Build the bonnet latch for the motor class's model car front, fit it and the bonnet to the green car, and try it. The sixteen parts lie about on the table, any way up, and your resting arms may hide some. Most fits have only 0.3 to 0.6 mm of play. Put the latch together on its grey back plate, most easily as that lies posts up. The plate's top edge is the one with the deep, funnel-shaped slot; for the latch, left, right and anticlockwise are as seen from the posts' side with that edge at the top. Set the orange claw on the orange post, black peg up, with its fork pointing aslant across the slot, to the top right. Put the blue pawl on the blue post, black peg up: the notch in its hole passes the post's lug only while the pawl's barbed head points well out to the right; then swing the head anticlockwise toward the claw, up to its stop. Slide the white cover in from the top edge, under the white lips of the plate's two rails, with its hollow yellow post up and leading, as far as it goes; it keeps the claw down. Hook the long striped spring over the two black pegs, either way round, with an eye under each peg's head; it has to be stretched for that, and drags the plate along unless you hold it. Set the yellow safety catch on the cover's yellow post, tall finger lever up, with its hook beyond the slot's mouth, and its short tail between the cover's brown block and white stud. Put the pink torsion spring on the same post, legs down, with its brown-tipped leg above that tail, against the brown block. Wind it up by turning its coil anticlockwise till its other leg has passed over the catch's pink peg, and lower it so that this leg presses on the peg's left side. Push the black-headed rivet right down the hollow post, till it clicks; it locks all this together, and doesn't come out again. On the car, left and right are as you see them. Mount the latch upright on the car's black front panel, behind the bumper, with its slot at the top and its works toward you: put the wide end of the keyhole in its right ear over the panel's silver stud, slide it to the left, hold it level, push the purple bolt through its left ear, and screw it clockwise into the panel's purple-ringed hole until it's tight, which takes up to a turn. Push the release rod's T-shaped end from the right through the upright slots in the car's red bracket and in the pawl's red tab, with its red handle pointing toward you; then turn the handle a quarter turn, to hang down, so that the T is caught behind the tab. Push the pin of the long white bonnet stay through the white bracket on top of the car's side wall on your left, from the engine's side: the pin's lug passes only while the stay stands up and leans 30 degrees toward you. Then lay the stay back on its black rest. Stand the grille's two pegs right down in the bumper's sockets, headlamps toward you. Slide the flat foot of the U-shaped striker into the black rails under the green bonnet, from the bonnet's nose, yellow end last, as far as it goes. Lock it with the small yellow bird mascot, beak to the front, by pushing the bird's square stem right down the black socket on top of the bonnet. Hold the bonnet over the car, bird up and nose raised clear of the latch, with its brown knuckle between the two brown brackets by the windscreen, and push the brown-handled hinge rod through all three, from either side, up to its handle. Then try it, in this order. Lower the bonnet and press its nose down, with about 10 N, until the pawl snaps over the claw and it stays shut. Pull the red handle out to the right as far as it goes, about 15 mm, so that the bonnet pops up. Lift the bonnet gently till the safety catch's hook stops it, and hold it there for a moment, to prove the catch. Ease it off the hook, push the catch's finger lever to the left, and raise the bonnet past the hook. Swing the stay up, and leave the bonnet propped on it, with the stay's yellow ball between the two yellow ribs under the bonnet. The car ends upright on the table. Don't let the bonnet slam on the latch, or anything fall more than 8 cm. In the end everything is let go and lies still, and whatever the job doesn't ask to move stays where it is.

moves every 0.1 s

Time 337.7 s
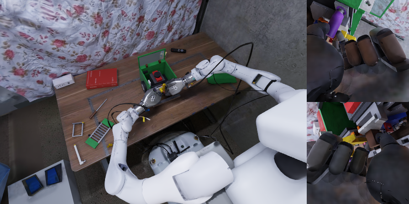C559 R525714402467569564589502545015e646658371 L503712389501562578557436551015e467663258

L497498504492499521490
L496497504492500521490
L496496504492500521490
L497497504492499521490
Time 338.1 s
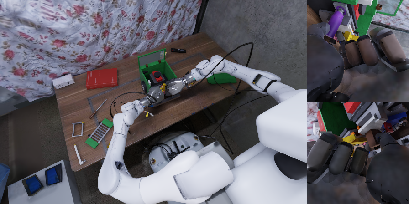C559 R525714402467569564589502545015e646658371 L503712389483570570572461557015e463657259

L496497504493500521490
L496497504493500521490
L496498504496500513490
L496498504500500505491
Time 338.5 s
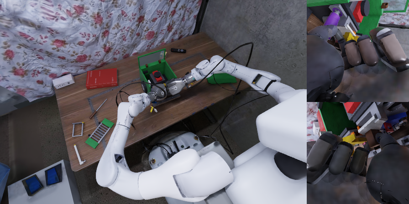C559 R525714402467569564589502545015e646658371 L503710390468569565578480559000e461654264

L497503500
L499504498
L499504497
L499504497
L500504497
L500504497
L500504497
L500504497
L500504497
L500504498
L500504498
L500502497499500500517
L500501496499500500517
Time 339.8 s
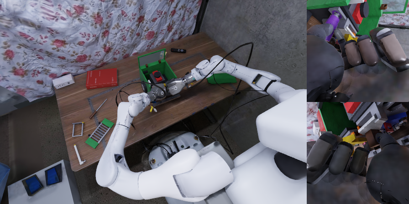C559 R525714402467569564589502545015e646658371 L502710391467569565578481559004e461654265

L501500496499500500529
L503500496499500500520
L505500497499501499509
L508500497
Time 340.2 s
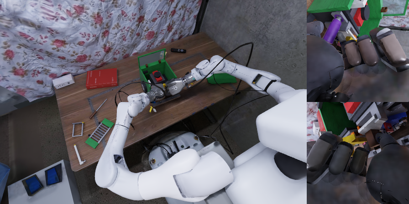C559 R525714402467569564589502545015e646658371 L500710390465569564578483561032e461654263

L508502494507504494500
L509504491515506490500
L508507488518507488500
L505509487517507489500
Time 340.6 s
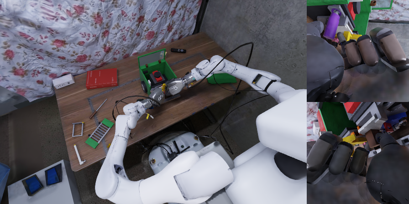C559 R525714402467569564589502545015e646658371 L502710388479556580579461548032e463656254

L504509488517506489500
L504507489518506488500
L505506492510503492500
L504506496502501497500
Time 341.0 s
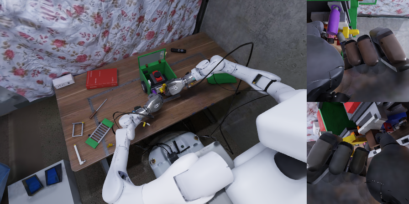C559 R525714402467569564589502545015e646658371 L501712385489541590576445534032e467662250

L505503498
L504502499
L505502499
L505502499
L505502499
L504502499
L504502499
L504502498
L504501498
L504501499
L504501499
L506501501
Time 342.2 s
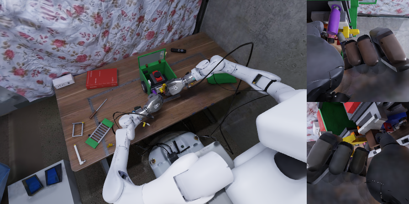C559 R525714402467569564589502545015e646658371 L501712385490541591576445534032e467662251

L508502503499500499500
L508501504
L506501505
L504501506
